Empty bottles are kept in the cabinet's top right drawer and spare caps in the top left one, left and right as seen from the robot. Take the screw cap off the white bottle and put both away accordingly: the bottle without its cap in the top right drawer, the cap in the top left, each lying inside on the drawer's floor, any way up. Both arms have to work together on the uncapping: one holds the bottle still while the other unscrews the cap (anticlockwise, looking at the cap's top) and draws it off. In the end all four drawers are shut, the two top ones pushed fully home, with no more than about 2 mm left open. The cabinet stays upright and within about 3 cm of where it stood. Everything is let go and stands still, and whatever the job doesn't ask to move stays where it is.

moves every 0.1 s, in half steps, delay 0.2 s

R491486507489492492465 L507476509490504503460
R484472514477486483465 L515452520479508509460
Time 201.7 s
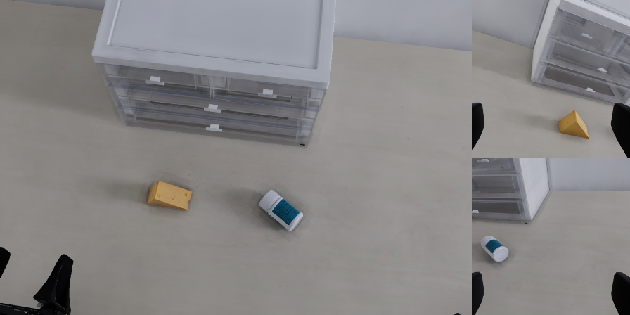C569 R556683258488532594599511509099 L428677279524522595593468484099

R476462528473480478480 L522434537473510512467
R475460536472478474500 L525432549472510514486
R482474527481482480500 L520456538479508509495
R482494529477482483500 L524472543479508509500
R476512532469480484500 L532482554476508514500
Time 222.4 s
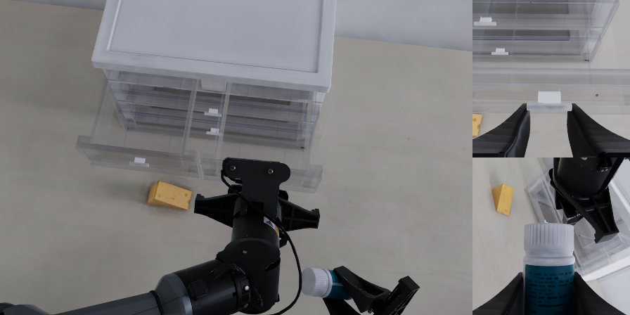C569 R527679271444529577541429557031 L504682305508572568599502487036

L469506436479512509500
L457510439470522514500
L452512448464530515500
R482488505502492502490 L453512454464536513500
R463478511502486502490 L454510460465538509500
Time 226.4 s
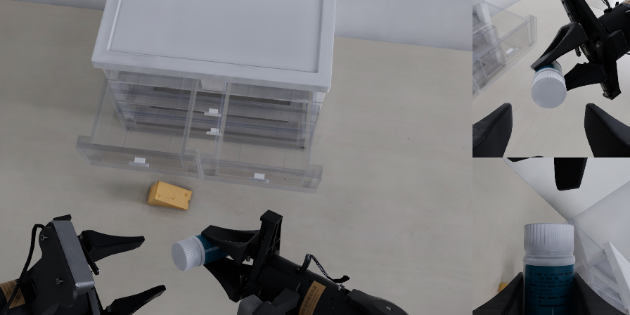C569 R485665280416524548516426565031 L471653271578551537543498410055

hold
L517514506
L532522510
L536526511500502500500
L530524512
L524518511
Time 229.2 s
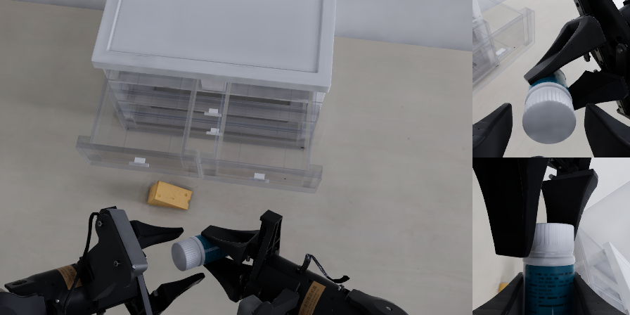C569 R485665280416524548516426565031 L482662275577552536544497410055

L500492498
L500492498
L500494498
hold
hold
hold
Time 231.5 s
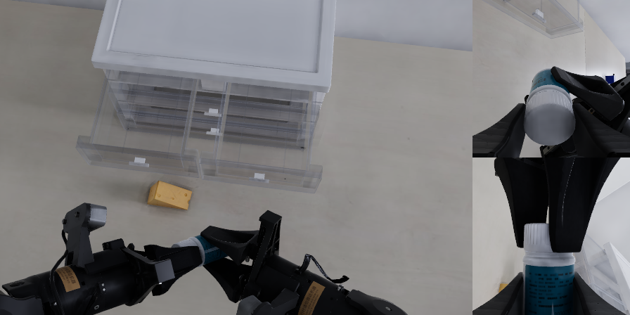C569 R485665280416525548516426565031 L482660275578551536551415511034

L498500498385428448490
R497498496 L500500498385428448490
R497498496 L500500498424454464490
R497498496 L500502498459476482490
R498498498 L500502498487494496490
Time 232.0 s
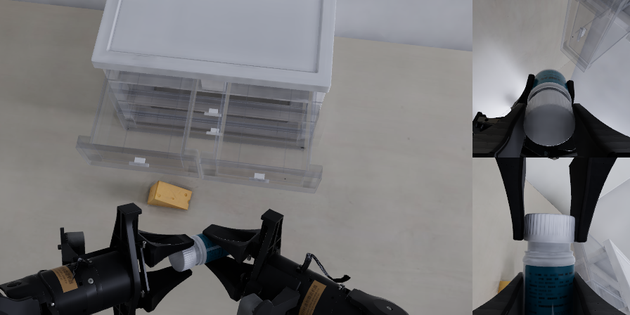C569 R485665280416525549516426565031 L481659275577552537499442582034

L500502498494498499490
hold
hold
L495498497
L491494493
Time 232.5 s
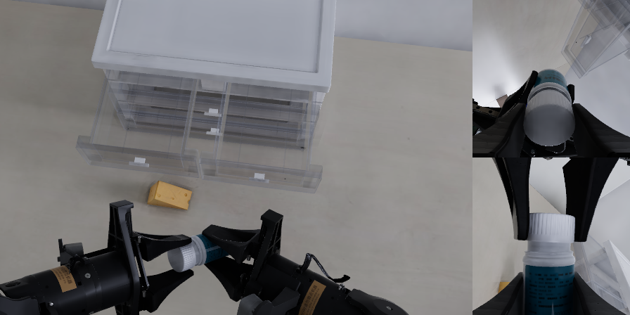C569 R485665280416525548516426565031 L481659275577552537496446584034

L482490490
L476488489
R505504503 L468482486
R505506505 L461478483
R513502520490514497490 L467486509512504512490
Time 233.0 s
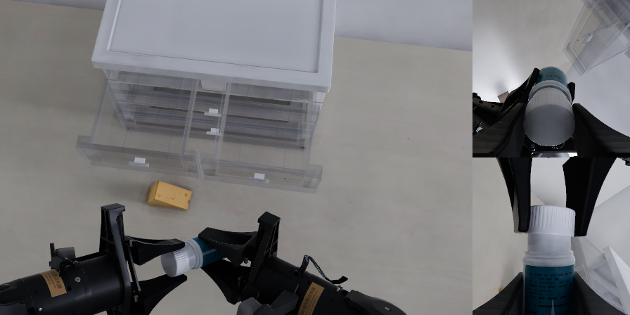C569 R484664279415523547516426565031 L478657273578552535496448585034

R519498536479524497490 L475494536522506525490
R525492547472534500490 L481500553529510534490
R525484547470538502490 L484506561532512538490
R525480545470538504490 L485512563530514540490
R524478543471538506490 L485512563528514540490
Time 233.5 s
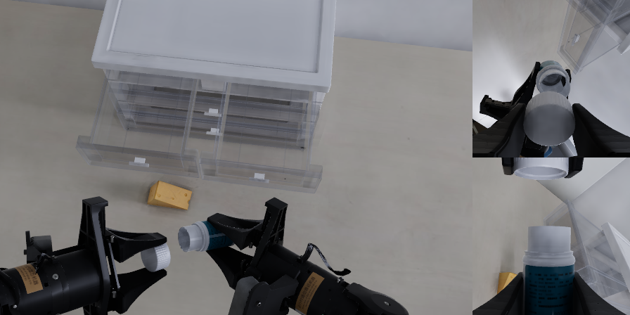C569 R487664286424532556525434571031 L474653276573557537508439579034

R526476541471540508490 L484510561528516540490
R526476539473540508490 L482510561528516540490
R526476539473540510490 L483510563526518541490
R524478539473540510490 L483508563526518541490
R523482537473540510490 L483508563526518541490
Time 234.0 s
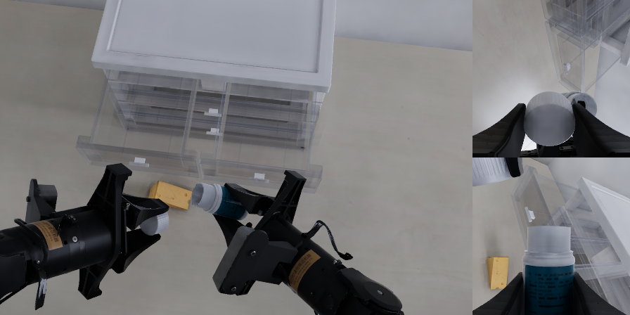C569 R492661295440541568547449572031 L472656288561569539534433566034

R523488537473540510490 L482508561526520541490
R523492537473540510490 L484508561524520541490
R522494537475540510490 L484508561524522541490
R521494535475540510490 L484508561522522541490
R521494533475540512490 L482508561522522541490
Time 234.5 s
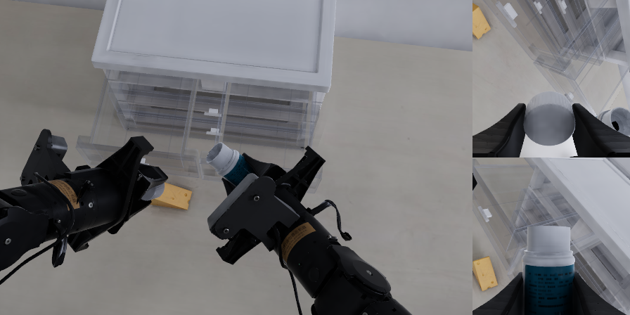C569 R496657304457550575569465563031 L470656299548577542559436549034

R523496531477540511490 L484508561522522541490
R521498531477540511490 L484508561522522541490
R520502529477542511490 L486506559520522544490
R520502529477542511490 L486506559520524544490
R520504529479542511490 L486506559518524544490
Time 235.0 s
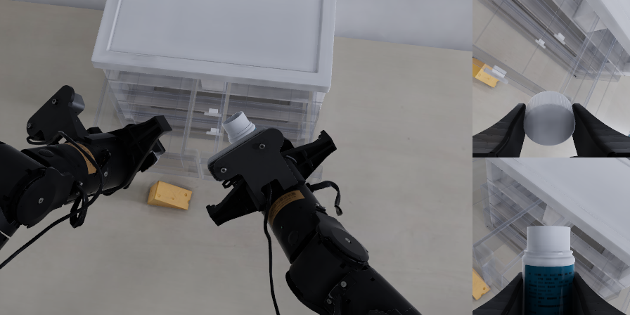C569 R500655312474559577587480545031 L467658310533582546581450531034

R522506529479542511490 L486506559518524544490
R522508527479542511490 L486504561518524544490
R522510525479544511490 L486504561516522544490
R524514527481544511490 L486504561516522544490
R526516529481546509490 L486504559514522544490
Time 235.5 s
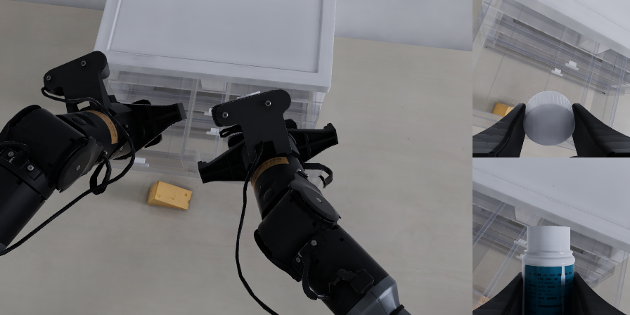C569 R503657319492569572598493517031 L465659322515584551596476512034

R528526528479544509490 L488516556508522541490
R528536526477542509490 L488530554504520540490
R523554517473528506490 L492552540492514527490
R515564508472516502490 L494562525484508516490
R510554501476506501490 L494554515483506508490
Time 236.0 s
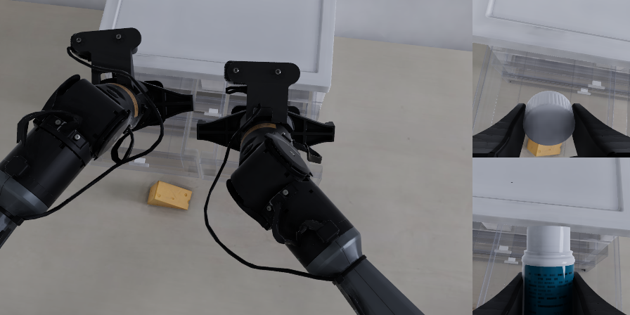C569 R506663325505578563600500492031 L464663330502586552600498499034

R508546499480502499490 L496546513484502502490
R508536501484500500490 L497540510488502500490
R508532501488500500490 L497538508490502499490
R508528499490500499490 L497532508492502501490
R508520499492500497490 L497526508
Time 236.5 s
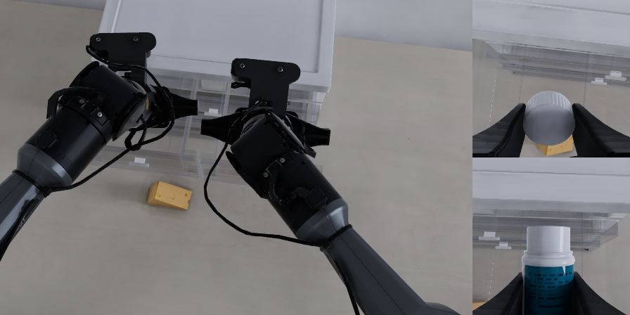C569 R506673325505586551599501489031 L463673331500591541600501497034

R508518499493500497490 L497522508
R508516499 L497522507
R508516499 L497524507
R508518499 L497528508500500500490
R508518499 L497524510
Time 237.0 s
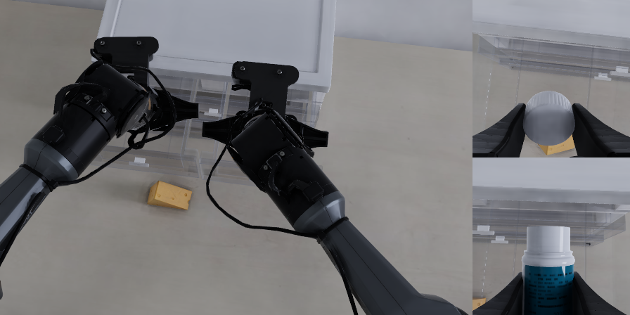C569 R506677325505587548599500490031 L463676331500592539600502497034

R508514501 L497518510
R508508501 L497514508
R508504501 L497510508
R508504501 L497510508
R508504501 L497510508
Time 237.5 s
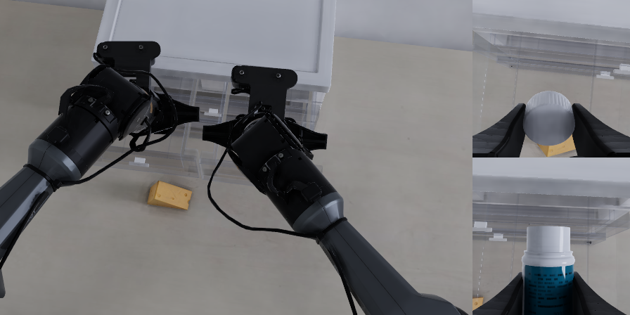C569 R506679325505588548600500490031 L463678331500592538600502497034

R508502501 L497510508
R506500501 L499508506
L499506504
hold
hold
hold
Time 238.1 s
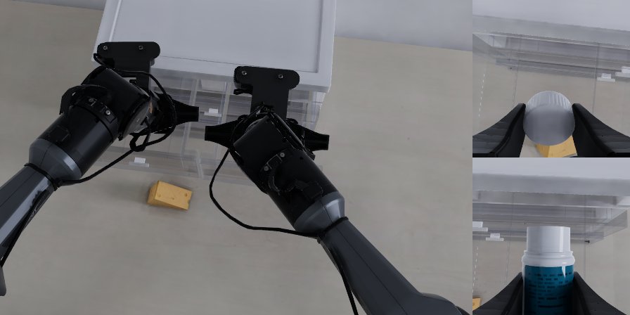C569 R507679325505588547599499490031 L463680332500592539600501497034

hold
R500500498500500500528 L500500500498500500525
R500500498500500500528 L500500500498500500525
R500500500500500500518 L500498500500500500515
L500496500
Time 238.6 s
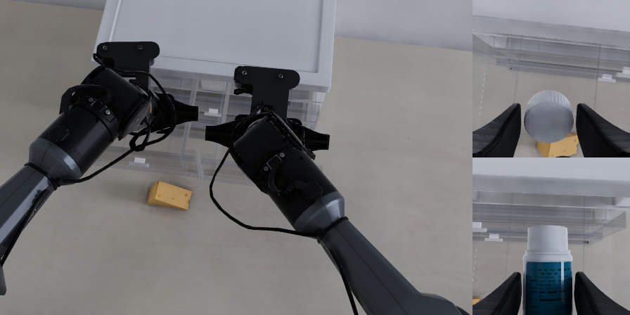C569 R507680325506588547599499490055 L463680332500592539600501497056

L500496500
L502496498
L502496498
R500468498510500501500 L502464498508502499500
R499440496518500499500 L501434496514500498500
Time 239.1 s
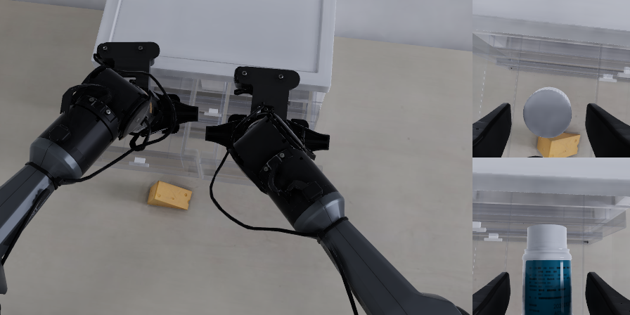C569 R507680325506588547599499490058 L463680332500592539600501497057

R496410488528498498500 L499406494526502498500
R493398481534494497500 L499390490534504499500
R488422457530492498500 L495406466536506501500
R487448435522492499500 L494428444534506499500
R488474441514494500500 L495456448526506500500
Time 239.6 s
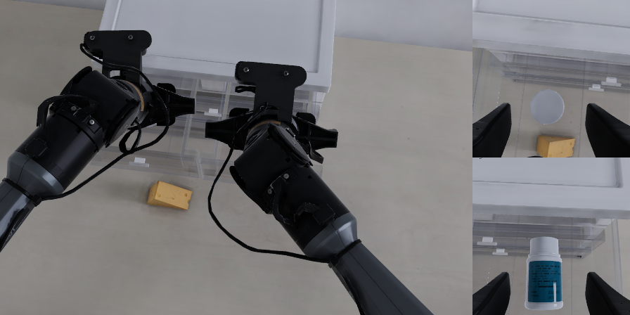C569 R508664322506578562600499491058 L463664330502585553600500496057

R487490437508494501500 L496478442520506499500
R486498433506494501500 L494492432516506500500
R488500433504494499500 L496498432514506500500
R486508433504494499500 L496500428514506498500
R488518433 L495504426514506498500
